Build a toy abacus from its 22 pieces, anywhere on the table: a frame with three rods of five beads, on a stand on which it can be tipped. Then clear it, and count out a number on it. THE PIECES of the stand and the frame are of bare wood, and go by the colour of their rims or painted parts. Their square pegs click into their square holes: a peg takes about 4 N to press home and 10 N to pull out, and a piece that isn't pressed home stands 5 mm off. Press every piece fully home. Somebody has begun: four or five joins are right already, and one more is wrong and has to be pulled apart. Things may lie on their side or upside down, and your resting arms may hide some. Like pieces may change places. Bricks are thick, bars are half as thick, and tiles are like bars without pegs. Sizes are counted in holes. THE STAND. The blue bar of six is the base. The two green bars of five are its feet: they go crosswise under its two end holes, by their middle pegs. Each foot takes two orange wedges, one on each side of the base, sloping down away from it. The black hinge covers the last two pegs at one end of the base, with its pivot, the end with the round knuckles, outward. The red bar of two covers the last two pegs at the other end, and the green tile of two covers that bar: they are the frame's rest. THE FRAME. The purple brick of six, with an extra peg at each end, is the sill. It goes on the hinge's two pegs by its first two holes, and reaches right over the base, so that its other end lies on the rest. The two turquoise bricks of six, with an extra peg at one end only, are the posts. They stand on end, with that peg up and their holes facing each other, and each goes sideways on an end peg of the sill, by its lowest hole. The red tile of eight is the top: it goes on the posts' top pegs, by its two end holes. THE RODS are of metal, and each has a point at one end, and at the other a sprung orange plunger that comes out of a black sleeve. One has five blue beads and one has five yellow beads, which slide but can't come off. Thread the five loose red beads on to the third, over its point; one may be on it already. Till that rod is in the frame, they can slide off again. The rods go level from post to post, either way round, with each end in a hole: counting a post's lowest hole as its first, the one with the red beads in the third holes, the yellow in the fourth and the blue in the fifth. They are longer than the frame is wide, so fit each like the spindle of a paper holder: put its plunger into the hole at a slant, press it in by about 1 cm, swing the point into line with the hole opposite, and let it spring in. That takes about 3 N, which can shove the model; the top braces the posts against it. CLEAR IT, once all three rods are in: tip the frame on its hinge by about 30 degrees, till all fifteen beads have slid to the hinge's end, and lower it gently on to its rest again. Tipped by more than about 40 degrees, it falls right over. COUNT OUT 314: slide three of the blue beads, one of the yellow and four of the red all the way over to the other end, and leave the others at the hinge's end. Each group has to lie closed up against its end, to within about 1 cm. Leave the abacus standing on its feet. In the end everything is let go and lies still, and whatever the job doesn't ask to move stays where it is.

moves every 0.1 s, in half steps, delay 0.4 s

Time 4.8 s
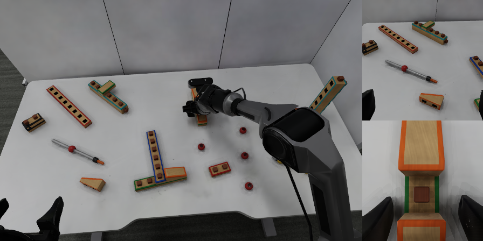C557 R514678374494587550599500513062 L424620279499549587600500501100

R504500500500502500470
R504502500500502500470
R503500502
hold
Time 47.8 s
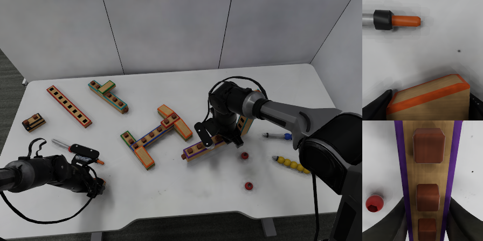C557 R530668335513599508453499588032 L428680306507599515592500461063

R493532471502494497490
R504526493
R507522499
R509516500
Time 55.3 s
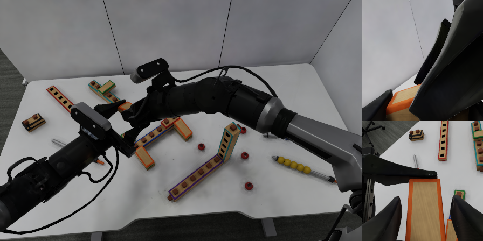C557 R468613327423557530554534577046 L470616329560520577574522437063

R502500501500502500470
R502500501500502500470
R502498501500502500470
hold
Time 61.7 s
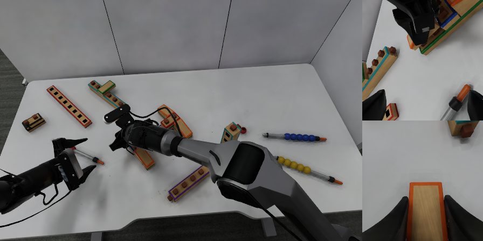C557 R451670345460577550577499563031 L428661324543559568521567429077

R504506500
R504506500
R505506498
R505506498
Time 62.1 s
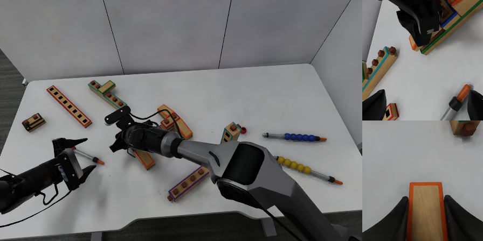C557 R451671345459576550577499564031 L428661324543559568521567429077

R504506500
R504504500
R506502501
R504502500
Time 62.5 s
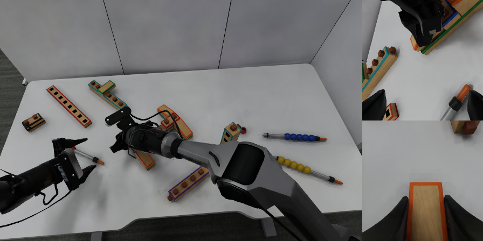C557 R451672345459576550577500564031 L428661324543559568521567429077

R504502500
R504502500
R504502500
R504502500
R504502500
R503502499
R503502499
R503502499
R503502499
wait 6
R515534497493502492490
R529566493488504484490
R559624476480508470490
R589682461470512456490
R585674463472512457490
R581658466474510460490
R549596482486506476490
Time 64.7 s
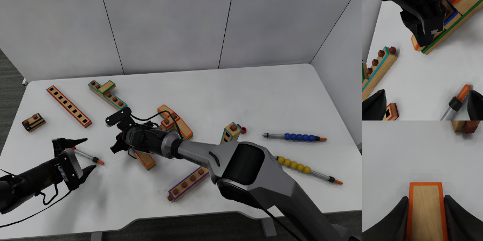C557 R451672344459576550577499564031 L428661324543559568521567429077

R520538497494502490490
R508512502499500497490
R497490505503498504490
R498494503
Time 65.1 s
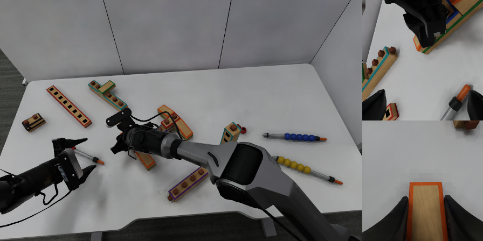C557 R451674344460577550577500563031 L428661324543559568521567429077

R500500504
R500500504
R502500505
R500500504
R500500504
R500500504
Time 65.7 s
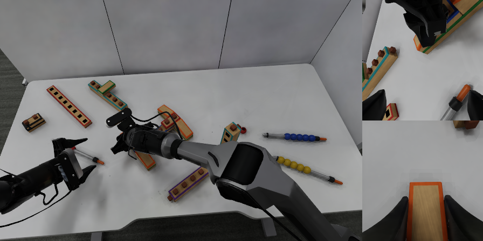C557 R451674344460577550577500564031 L428661324543559568521567429077

R501500503
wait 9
R501500503500500500516 L484500516498490499516
R501500503500500500516 L467498534498480499516
R501500503500500500514 L442492559495464497509
R495498497 L419488578493450496500
R491496492 L401482594492434489500
R492498493 L389480603491424483500
R495476484 L381474605491414474500
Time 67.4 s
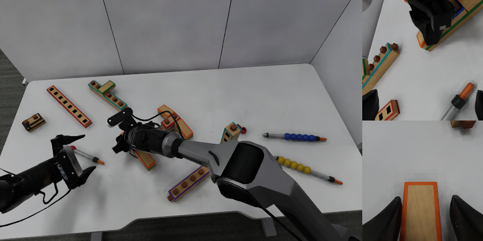C557 R452674345460577550577499564046 L426660326540559570525567430092

R502452476 L380472602493410468500
R516438472503492504500 L380474591491406463500
R527432472505486507500 L382476583490406460500
R541444468509476512500 L386484569488404456500
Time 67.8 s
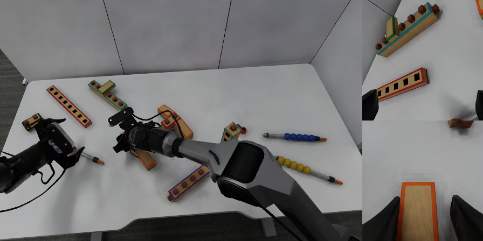C557 R452674346460577550577499564046 L411657341517560578551563441093

R549458466512470516500 L390492557489404455500
R561468461513468519500 L395504540485406453500
R567472458513468521500 L399512528484408452500
R572472449516472525500 L412522514479414452500
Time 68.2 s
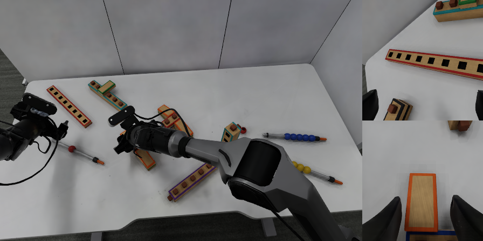C557 R455667341457576548574500567046 L392653356488563577583548473093

R574472443518474526500 L422530504477418451500
R573470440518478526500 L438534495476426450500
R570468441519480524500 L457536492477434451500
R562468448517484523500 L478540490480446454500
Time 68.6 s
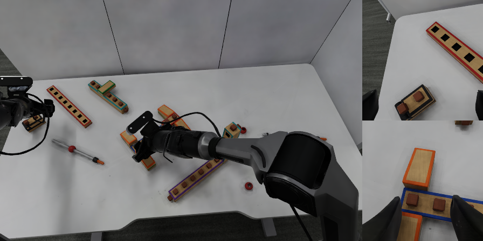C557 R467663333442570543561502579046 L375653363468574560595526519093

R554468453514488520500 L491544492481454460500
R542472462512492516500 L500548496488472473500
R535476471511494513500 L503550499493484484500
R520482484508496509500 L502534501498494492500
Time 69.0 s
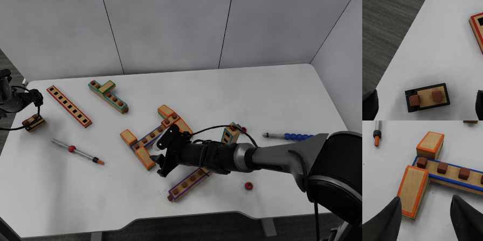C557 R480660323429559540550503586046 L365658363468588536584508554093

R509486496506498506500 L500516504
R502488501 L499504506
R499490502 L500500504
R502490501 L500500504
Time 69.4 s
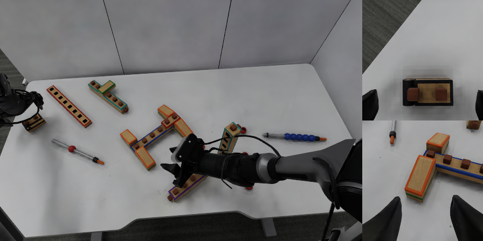C557 R487658316423551539546502589046 L364666362476594525575501566093

R502490501 L500502504
R500492500 L500500504
L498500503
L498498503
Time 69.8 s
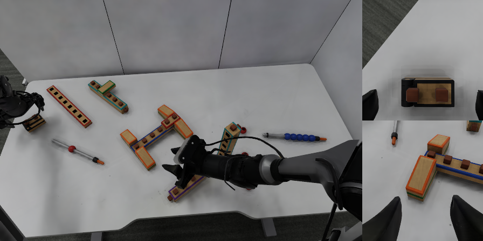C557 R487657316422550539546501589046 L365667362477594525574501567093

L498496503
hold
hold
hold
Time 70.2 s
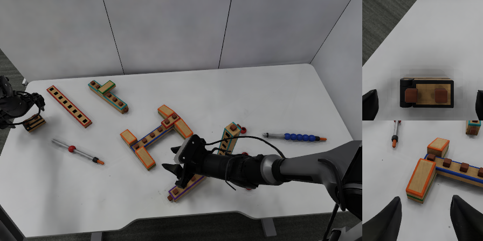C557 R487656316422549539545501589046 L365667362477594525574500567093

hold
hold
L500518500
L500534500
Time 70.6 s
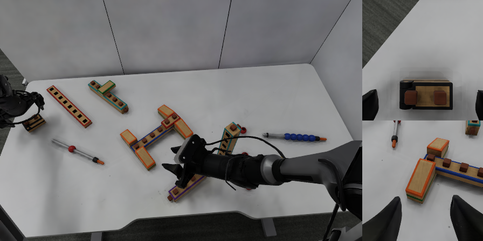C557 R487656316422549539546501589046 L364667363477594526574500568093

L502546501
L504552500
L505552496
L503548495
L501532494
L500518496
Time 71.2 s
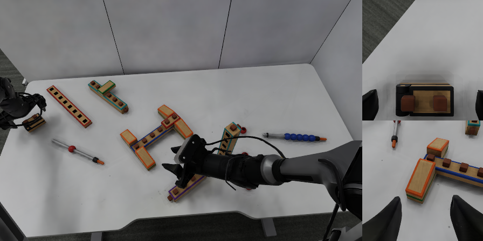C557 R487656316422549539546501589046 L364671363477594526574499567093

L501508494499502502460
L501506494499502502460
L501506494497502501460
L501504494497500501460
